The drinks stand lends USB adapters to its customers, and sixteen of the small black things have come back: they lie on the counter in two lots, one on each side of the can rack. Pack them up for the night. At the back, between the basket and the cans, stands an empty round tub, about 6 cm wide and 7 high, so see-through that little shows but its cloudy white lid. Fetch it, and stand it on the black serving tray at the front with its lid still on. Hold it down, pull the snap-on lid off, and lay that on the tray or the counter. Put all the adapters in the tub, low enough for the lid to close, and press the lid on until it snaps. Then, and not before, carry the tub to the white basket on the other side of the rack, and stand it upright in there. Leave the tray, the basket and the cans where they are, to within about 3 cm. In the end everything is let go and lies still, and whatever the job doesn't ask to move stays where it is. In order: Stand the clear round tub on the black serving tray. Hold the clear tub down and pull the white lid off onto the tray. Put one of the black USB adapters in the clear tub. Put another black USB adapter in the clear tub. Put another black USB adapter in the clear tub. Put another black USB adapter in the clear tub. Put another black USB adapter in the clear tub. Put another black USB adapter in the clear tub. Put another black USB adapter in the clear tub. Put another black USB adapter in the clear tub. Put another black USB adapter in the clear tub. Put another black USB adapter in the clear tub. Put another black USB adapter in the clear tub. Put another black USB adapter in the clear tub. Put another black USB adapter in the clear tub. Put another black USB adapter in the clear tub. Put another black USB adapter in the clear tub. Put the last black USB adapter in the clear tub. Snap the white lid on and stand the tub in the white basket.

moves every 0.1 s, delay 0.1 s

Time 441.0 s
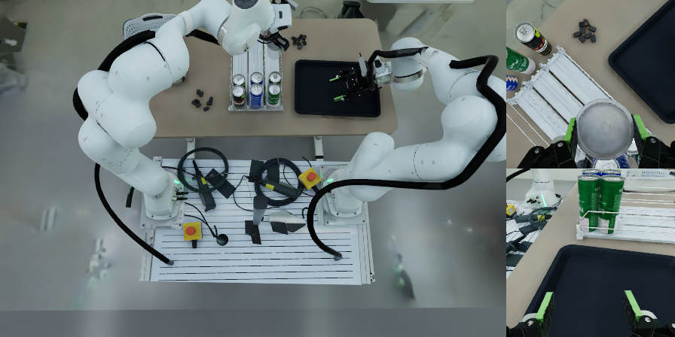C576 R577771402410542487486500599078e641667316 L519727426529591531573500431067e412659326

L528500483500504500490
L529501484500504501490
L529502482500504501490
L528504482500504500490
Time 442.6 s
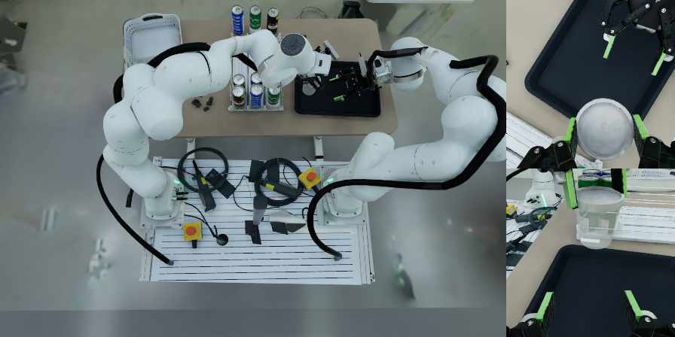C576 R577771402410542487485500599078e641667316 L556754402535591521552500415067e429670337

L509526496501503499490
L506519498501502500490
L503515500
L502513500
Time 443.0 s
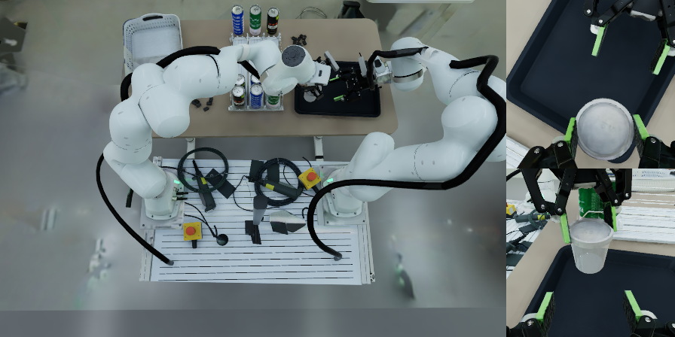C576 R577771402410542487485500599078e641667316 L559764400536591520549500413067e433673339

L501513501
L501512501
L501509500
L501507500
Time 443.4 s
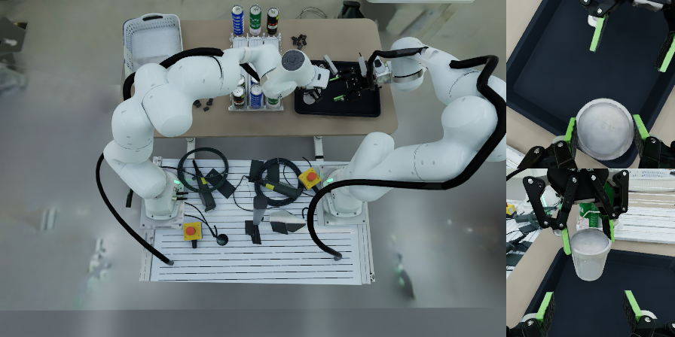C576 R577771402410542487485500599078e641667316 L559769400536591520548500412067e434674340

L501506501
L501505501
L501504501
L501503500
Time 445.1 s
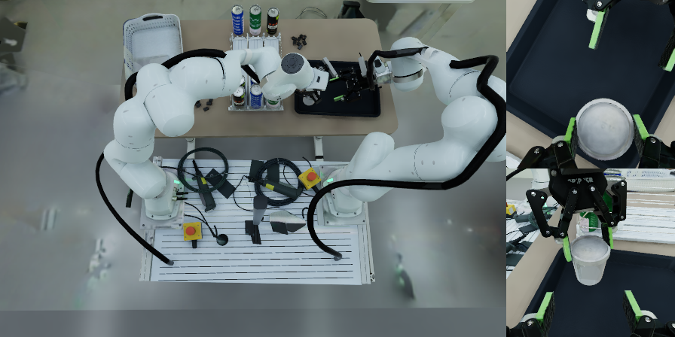C576 R577771402410542487485500599078e641667317 L559772400537591521549501413067e435675341

R477510499 L500503500
R472512500 L500503500
R470513499 L500503500
R471513498 L500503500
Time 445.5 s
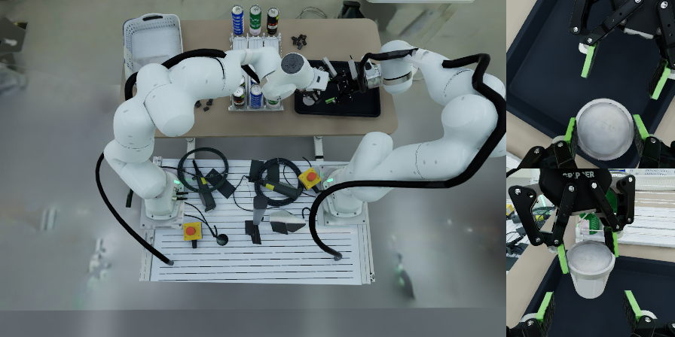C576 R567774401411543486485500599078e641668319 L559772400537591521549501413067e435675341

R477511499 L500503500
R480510499 L500503500
R485508500 L500503500
R487507500 L500503500
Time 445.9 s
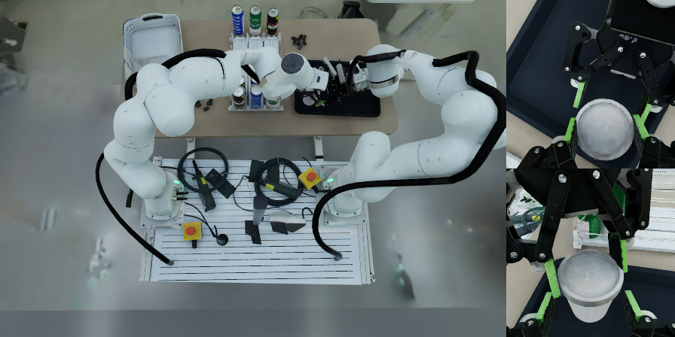C576 R558779400411543486485500599078e642669323 L560772400537591521549501413067e435675341

R494503501 L500503500
L500503500
R501500501500500501460 L500503500
R501500500500500501460 L500503500
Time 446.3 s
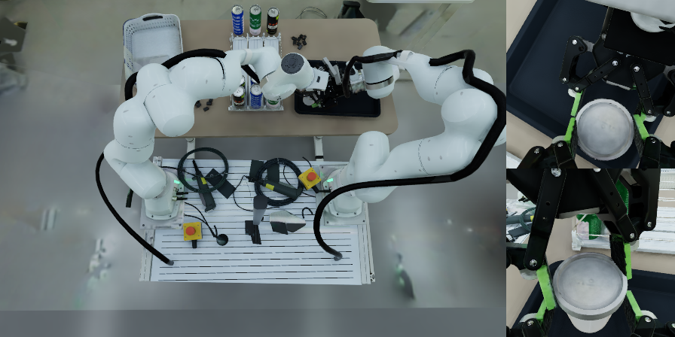C576 R555780399410543487485500599077e643670325 L560772400537591521549501413067e435675341

R500500500500500501460 L500503500
R500500501500500500460 L500502500
R500500500500500500460 L500503500
R500500500500500500460 L500503500
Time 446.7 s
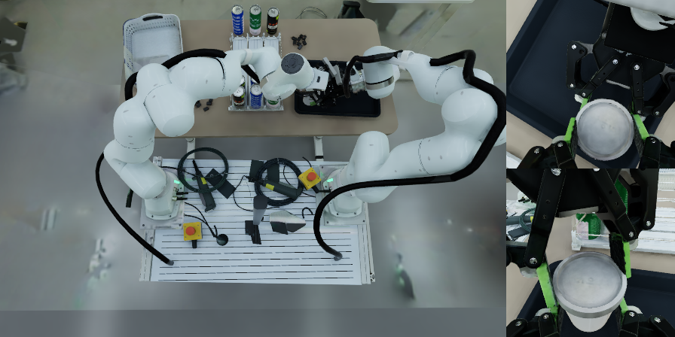C576 R555780400410542487485500599057e643670325 L560772400537591521549501413067e435675341

R500502500500500500460 L500503500
R500505500 L500503500
R500505500 L500499500
R500505500 L500495500
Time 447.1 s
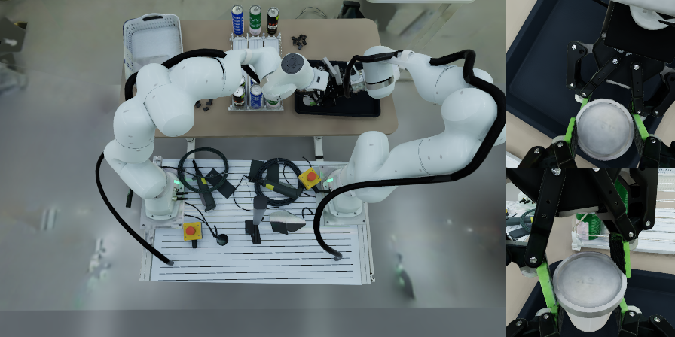C576 R555780400410541486485500599057e643670326 L560772400537591521549501413067e435675341

R500505500 L500491500
R500505500 L500486500
R501505500 L501483500
R502505500 L502480500
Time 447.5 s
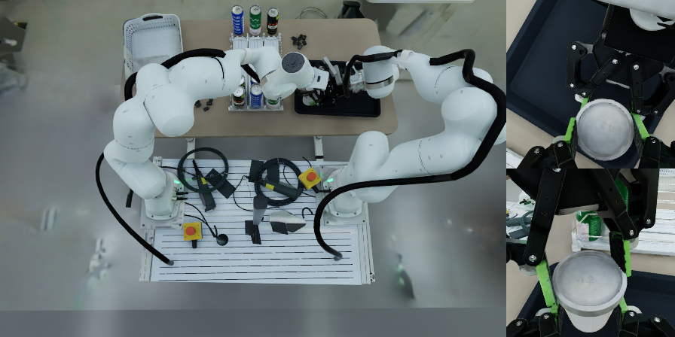C576 R555780400410541486485500599057e644671326 L559771400536591521549501413067e435675341

R502505499 L501483499
R502505499 L499493499
R502505499 L500493501
R502505499 L500491501
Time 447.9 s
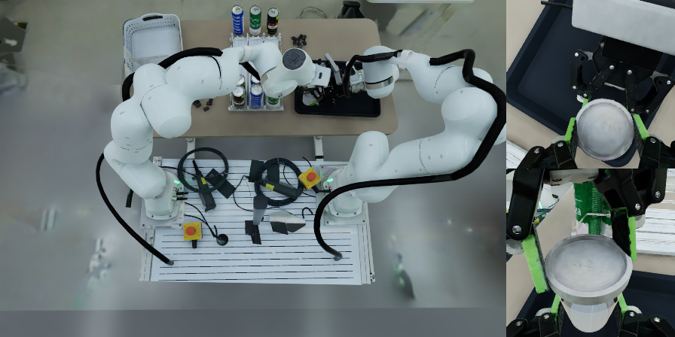C576 R555780400410541486485500599057e644671326 L560766400536591521549501413067e433673339

R502505499 L499491499
R502505499 L500494499
R502505499 L500497499
R502505499
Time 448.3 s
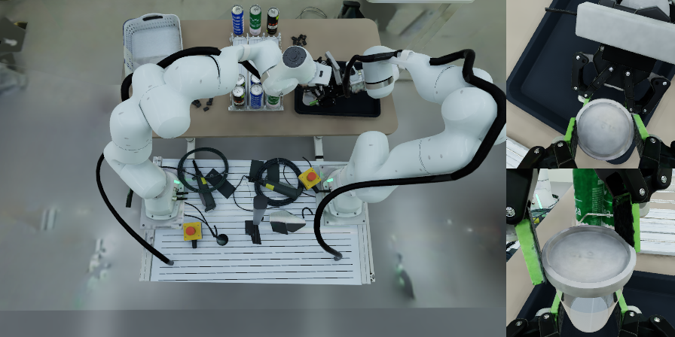C576 R555780400410541486485500599057e644671326 L560764400536591521549501413067e433673339

R502505499
R502505499
R502505499
R502505499
R502505499
R502505499
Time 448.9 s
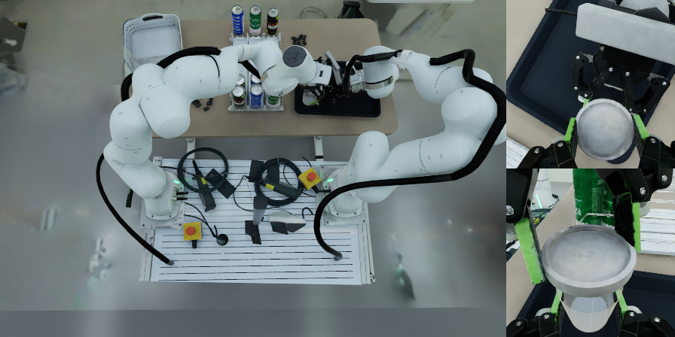C576 R555780400410541486485500599057e644671326 L560763400536591521549501413067e433673339

R502505499
R502505499500501498524 L502499508500498500490
R502505499500501498524 L504499515500496500490
R502505499500501498524 L508501525500493500490
R501502499500500500517 L510504529500491500490
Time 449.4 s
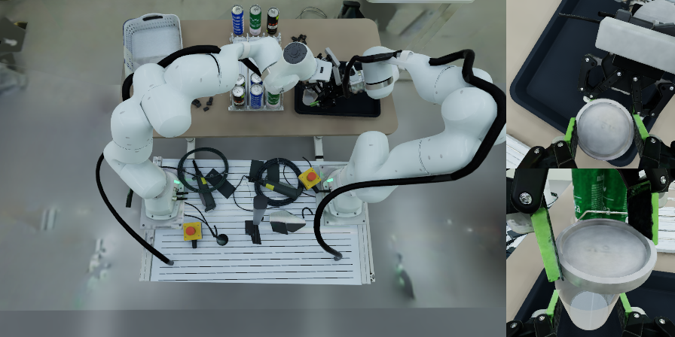C576 R555781399410542487486500599067e643670326 L560763404536591522552500415067e434674340

R509495502500500500509 L511508531500491500490
R515491502 L510510531501491500490
R525484503 L510514529501491500490
R528482503 L510516527501491500490
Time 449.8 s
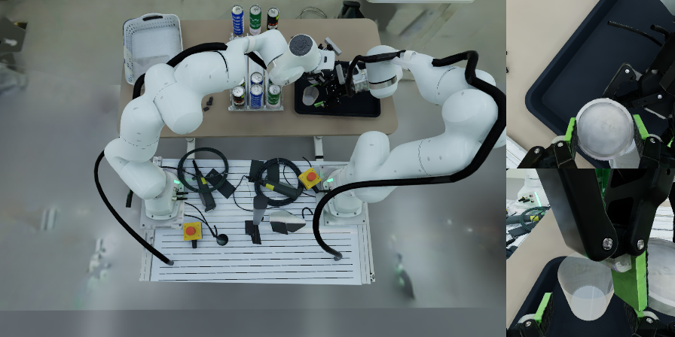C576 R559779400410542487486500599080e643670324 L563766416533591526563499422067e440681345

R527484506499503498500 L509520524501491501490
R523488507498507497500 L508523523501491501490
R518493508497512495500 L507521516501493500490
R517493511496516494500 L506518511501495500490
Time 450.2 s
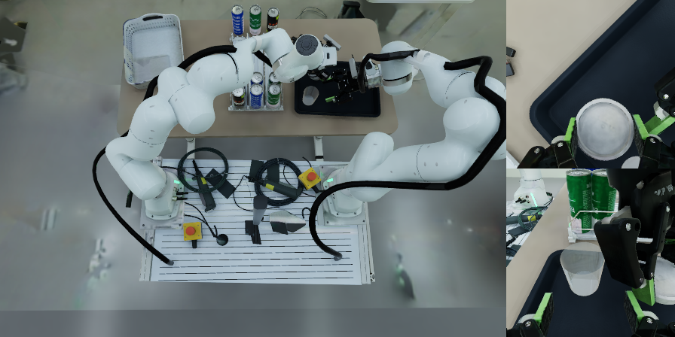C576 R570773404411544493493502600080e642668315 L566775426529591530572500431067e446690348

R517495511496518493500 L503514509501495500490
R516494512496518493500 L503514508501495500490
R516494513496518493460 L503514506
R516494513496517494460 L502513505
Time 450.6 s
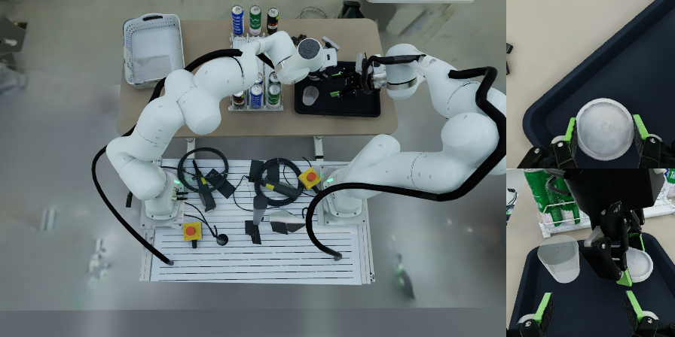C576 R578771410416554512519508598079e637665305 L566781429527591532576500436067e449695350

R517494512496517494460 L501510503
R517494512496518494461 L501509501
R517494512496518493470 L502507500
R516494512496518493479 L501504501
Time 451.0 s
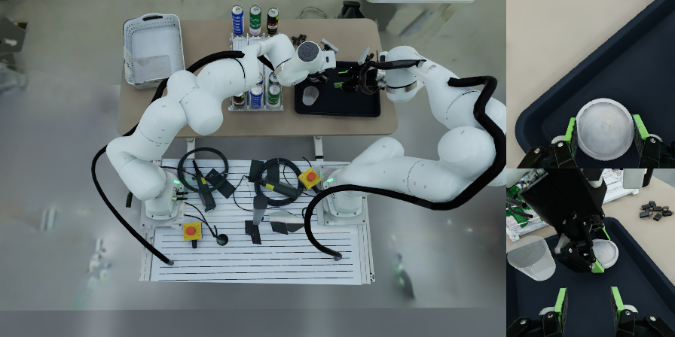C576 R586769416427562529544510589046e634665297 L567786430527591532577500436067e450697350

R517494513496517493488 L501503501
R517494513496517493500 L501502501
R517495513495518494500 L501503501
R517496514495518493500 L501503501
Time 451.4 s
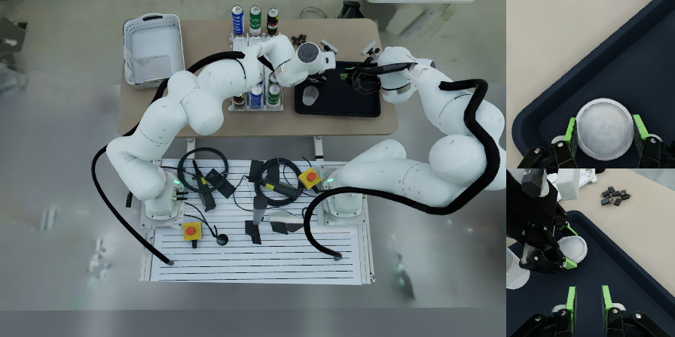C576 R593766422443571542567509574030e627663293 L567787430527591532577500436067e451698351

R516496515495517492500 L501504501
R515496516495517493500 L501504500
R513496519496518493500 L501504500
R512496520496518493500 L501505500
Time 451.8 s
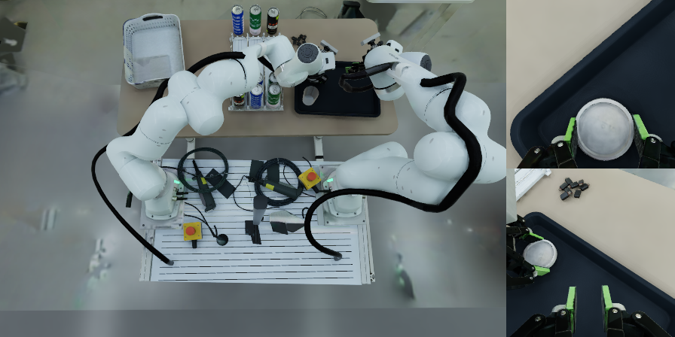C576 R599765428463578550584506554030e618659296 L567787430527591532577500436067e451698351

R507497522494517493500 L501506500
R504497524494516494500 L501507500
R496498528490514498500 L501507500
R488500529487513502500 L501507500
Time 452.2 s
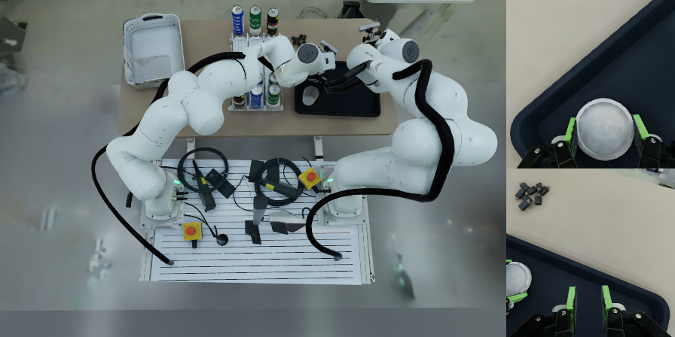C576 R601764438481585549595502532030e606656306 L567787430527591532577500436067e451698351

R482500530485512504500 L501506500
R479501528486511503500 L501506500
R475504522486511503500 L501507500
R474503521486512504500 L501507500
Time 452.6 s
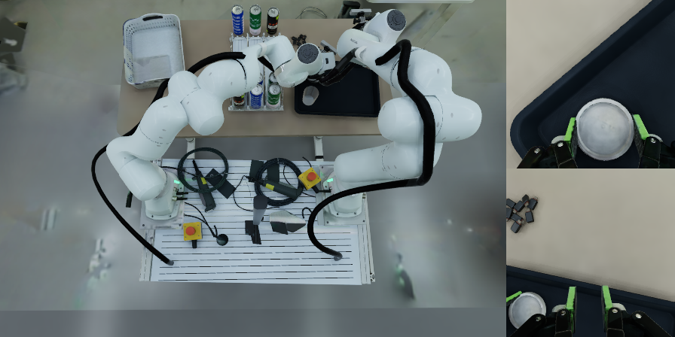C576 R592765448485593534598511514030e599656321 L567787430527591532577500436067e451698351

R473503520486512504500 L501506500
R472504520486511503500 L501506500
R484502513492506501500 L501507500
R486501511494505502500 L501507500
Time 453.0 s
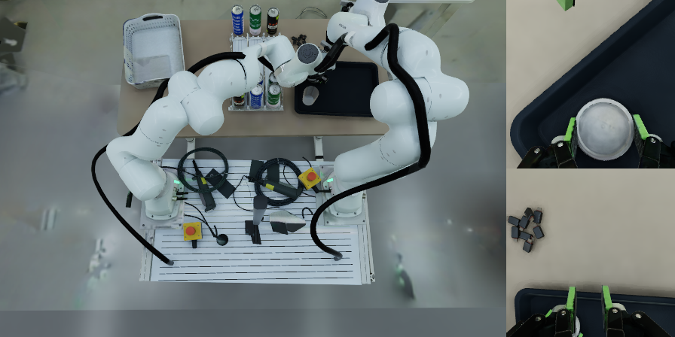C576 R581767455485597517599516496030e597659334 L567787430527591532577500436067e451698351

R486501509493508503500 L501506500
R480502512491507503500 L501506500
R488501511495504501500 L501507500
R493500506496503501500 L501507500
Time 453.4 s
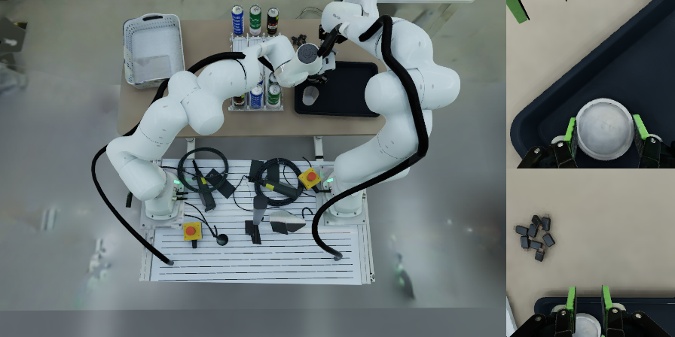C576 R575768459483598509597518485030e596662342 L567787430527591532577500436067e451698351

R493499504496504501500 L501506500
R490500506496503501500 L501506500
R491501507497503501500 L501507500
R493500505497503501500 L501507500
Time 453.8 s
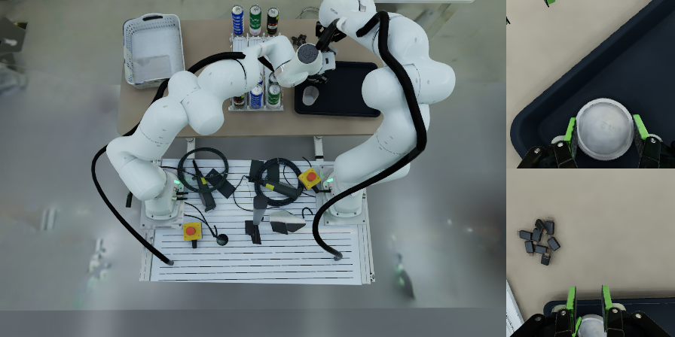C576 R572769461482598504596518480030e595663346 L567787430527591532577500436067e451698351

R493499505497502501500 L501506500
R493500505497502501500 L501506500
R493501505497503501500 L501507500
R496500503 L501507500
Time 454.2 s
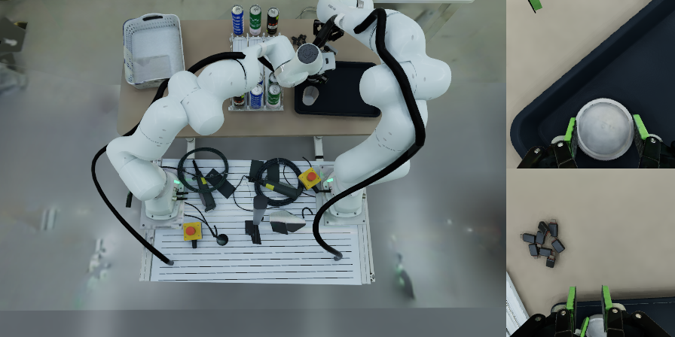C576 R569769462482598501595518476030e594665349 L567787430527591532577500436067e451698351

R498499502 L501506500
L501506500
L501507500
L501507500
L501506500
L501506500
L501507500
L501507500
L501507500500499500515
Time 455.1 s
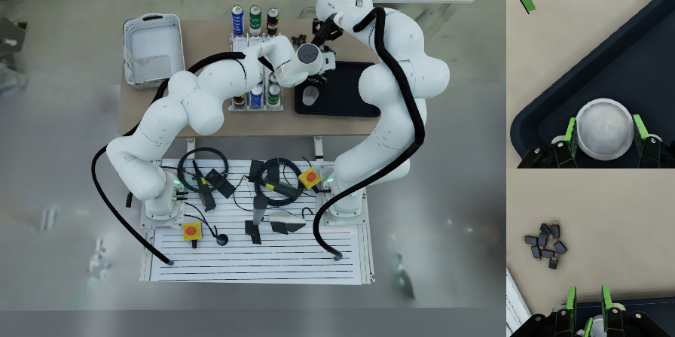C576 R568769463481598500595518475030e594666350 L567787430527591532577500436067e451698351

L501507500500499500515
L500507500500500500515
L500505501500500500508
L498495502
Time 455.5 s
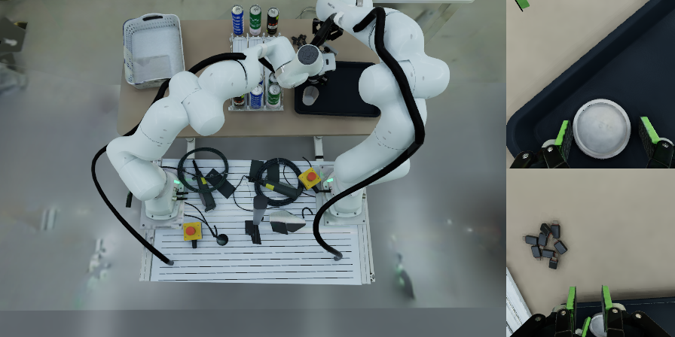C576 R568769463481598500595518475030e594666350 L567788430527591532577500436082e451699350

L498486501
L495474498
L492465495
L482469493498500502500
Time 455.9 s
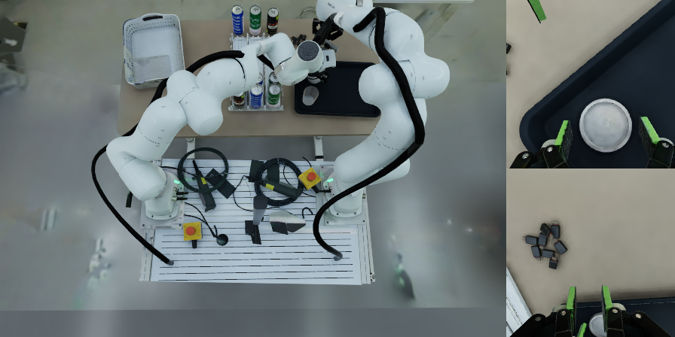C576 R568769463481598500595518475030e594666350 L566782430527591533577500436082e449696350

L476475493498500502500
L474477493498501502500
L475476491498501501500
L475476490497501501460
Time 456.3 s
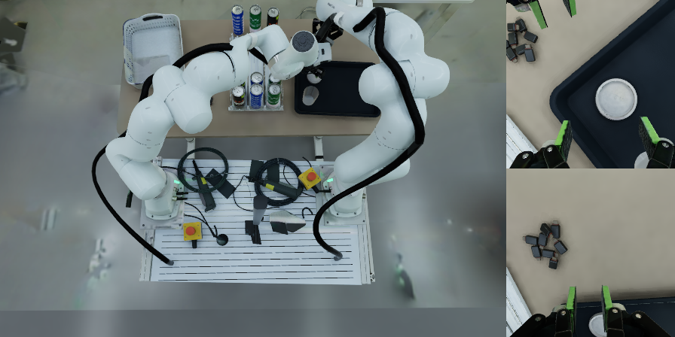C576 R568769463481598500595518475030e594666350 L556772428524592530577501436082e442685347

L475477492498501501460
L475477492498500501460
L475476491498500502466
L475476491498501502475
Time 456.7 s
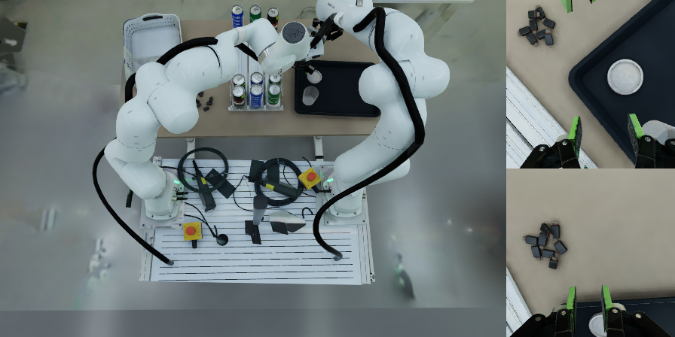C576 R568769463481598500595518475030e594666350 L546762425522594527577500436055e434676343

L475476492498501501484
L474477492498500501494
L474477491498500502500
L475477491
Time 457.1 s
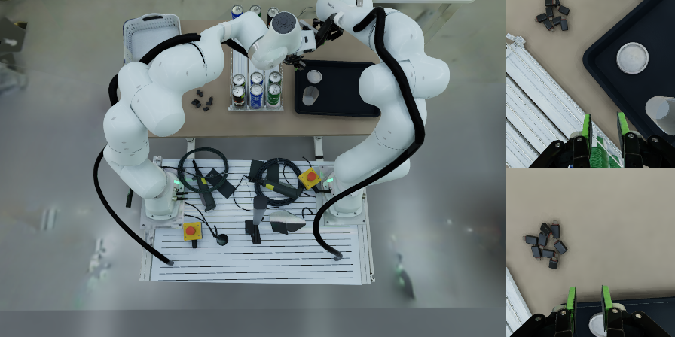C576 R568769463481598500595518475030e594666350 L535753422520595525577500436034e427669338

L474478491498501501500
L471481491498501501500
L471482491498501502500
R493503502500501498500 L471484490498500502500
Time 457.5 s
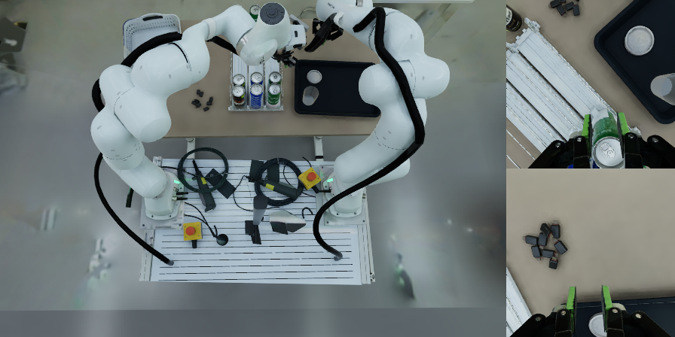C576 R568769463481598500595518475030e594666350 L524745419518596522576500436034e419663331

R487506504500502496500 L470485490
R477510508500504493500 L469487491498501501500
R474513511499505492500 L468489491
R473513511499505491500 L468492490498501502500
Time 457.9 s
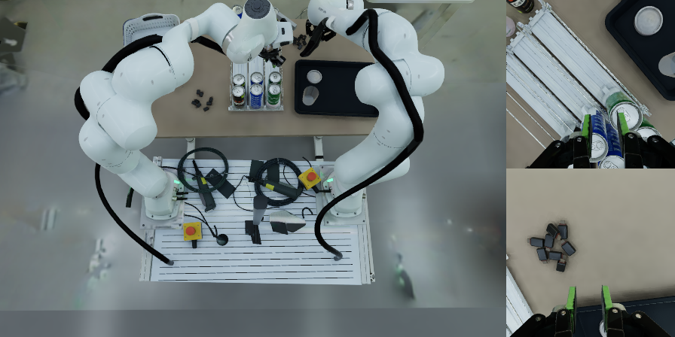C576 R561772464487599500595512470030e591667352 L512740415516597519576500435034e412659324

R473513511499505491500 L468494490498500502500
R479517509500504492500 L467496490
R483522509500503494500 L467496491498501501500
R494521506500502497500 L466498490
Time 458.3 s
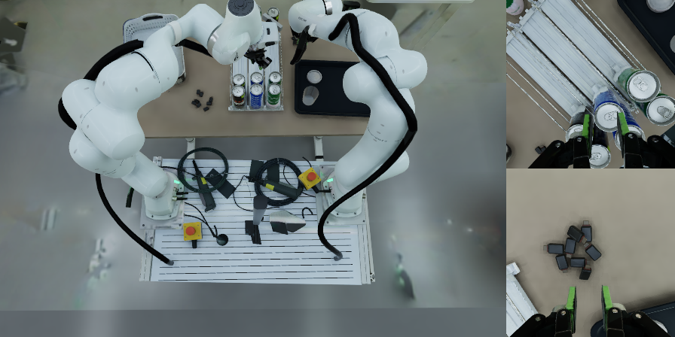C576 R550778466499600500593501464030e585672358 L498738411513598516576500435034e405656317

R499515505 L468498491498500501500
R502510502 L468500491499500501500
R501510501 L467501490498501502500
R500509502 L467502490
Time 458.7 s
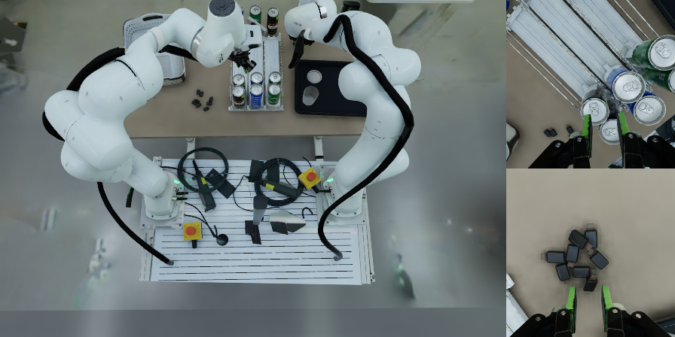C576 R549784467500600500593500463030e583675361 L484738407511599513576500435034e398655310

R500505502 L468503490498500501500
R500502502 L469507491498500501500
R500502502 L469509491498501502500
R500503502 L470512492
